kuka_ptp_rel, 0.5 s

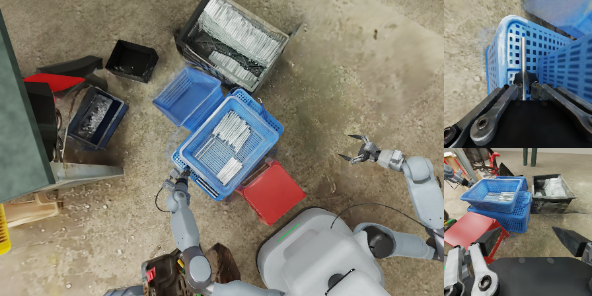R joints -134 51 108 122 52 -35 -51, 296 -447 520, 74 32 -60, 38 -93 -3, 101. L joints 155 58 -76 -53 -153 29 3, 696 208 253, 40 -41 -82, 13 -86 50, 8. Camera 573 59 1728, 6 -4 -100, -63 -78 0

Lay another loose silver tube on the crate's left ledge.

L: PTP_REL {A1 0.80, A2 -0.55, A3 -2.64, A4 0.00, A5 1.36, A6 0.61, A7 -1.37}
L: GRIP(22.9)
